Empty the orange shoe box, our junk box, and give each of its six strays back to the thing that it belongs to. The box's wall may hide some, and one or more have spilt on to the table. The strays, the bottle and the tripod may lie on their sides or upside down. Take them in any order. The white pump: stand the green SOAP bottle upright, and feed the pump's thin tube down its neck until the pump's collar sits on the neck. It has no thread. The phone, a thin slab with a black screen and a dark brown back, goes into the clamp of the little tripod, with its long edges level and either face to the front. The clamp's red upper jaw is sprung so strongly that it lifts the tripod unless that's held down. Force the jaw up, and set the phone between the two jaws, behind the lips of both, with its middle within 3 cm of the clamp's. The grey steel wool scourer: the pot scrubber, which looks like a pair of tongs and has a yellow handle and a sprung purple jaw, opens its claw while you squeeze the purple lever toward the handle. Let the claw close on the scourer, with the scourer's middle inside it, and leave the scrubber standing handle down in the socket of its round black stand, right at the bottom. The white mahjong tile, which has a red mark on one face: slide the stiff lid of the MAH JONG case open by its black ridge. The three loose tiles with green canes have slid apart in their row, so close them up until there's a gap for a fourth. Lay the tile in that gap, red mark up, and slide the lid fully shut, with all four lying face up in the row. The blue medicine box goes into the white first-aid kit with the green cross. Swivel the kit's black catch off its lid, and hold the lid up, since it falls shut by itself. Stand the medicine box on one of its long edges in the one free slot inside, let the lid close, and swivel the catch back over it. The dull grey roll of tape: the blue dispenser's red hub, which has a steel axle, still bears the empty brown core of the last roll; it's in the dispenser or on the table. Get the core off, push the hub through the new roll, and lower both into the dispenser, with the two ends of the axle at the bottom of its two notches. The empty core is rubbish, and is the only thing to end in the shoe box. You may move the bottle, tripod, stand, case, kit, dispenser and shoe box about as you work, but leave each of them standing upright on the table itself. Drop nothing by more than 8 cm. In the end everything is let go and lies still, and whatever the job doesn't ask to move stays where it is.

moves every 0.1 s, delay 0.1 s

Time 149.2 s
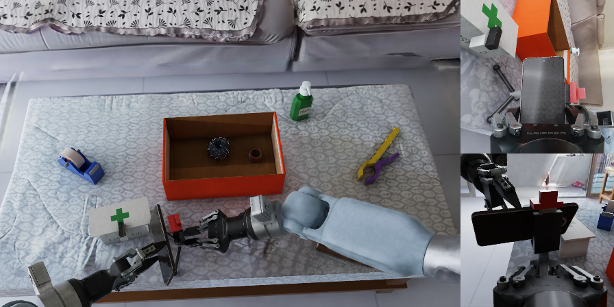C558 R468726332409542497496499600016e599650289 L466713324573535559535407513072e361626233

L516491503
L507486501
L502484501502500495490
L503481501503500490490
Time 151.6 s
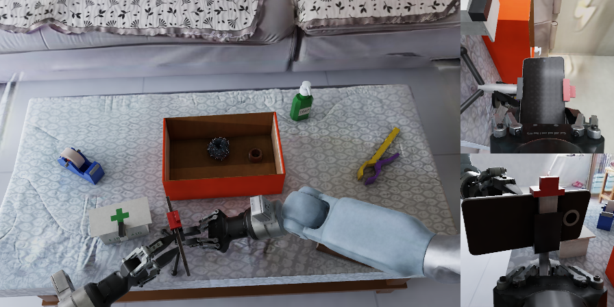C558 R468726332409542497496499600016e599650289 L474707326579500561498400502072e366640242

L501500500500500500515
L499502499500500500505
L499502499
L499503499
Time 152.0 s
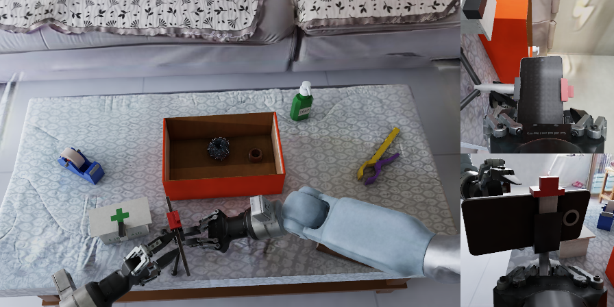C558 R468726332409542497496499600016e599650289 L475706326579499561498400501088e366641242

L498503499
R499500500500500500520 L490503493
R499500500500500500520 L482503488
R500500500500500500517 L475504485
R500499501500500500506 L475504484
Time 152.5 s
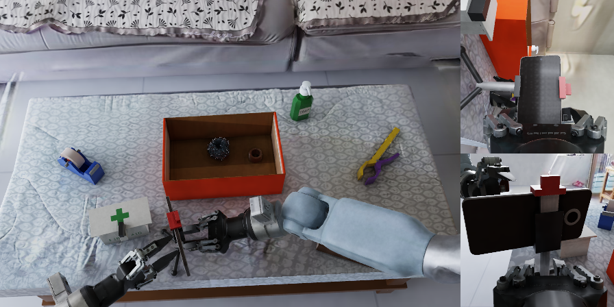C558 R468727332409542496496499600031e599650289 L472706324580498561497400501088e365639241

R500499501 L483503490
R500498502 L492503495
R500498502 L496502498
R500498502 L496502499
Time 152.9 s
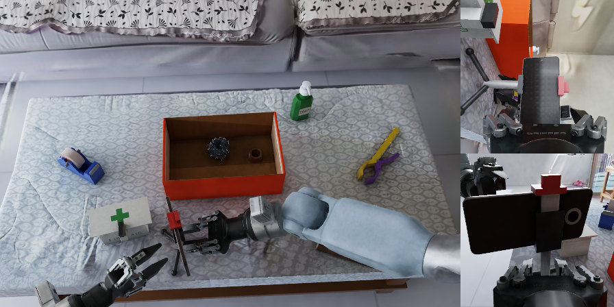C558 R468727332409542496496500600035e599650289 L468706320579498561497400501088e364637238

R500498502 L495502499
R500498502 L495502499
R500498502 L495502499
R500498502 L495502499
R500499502 L495502499
L497502499
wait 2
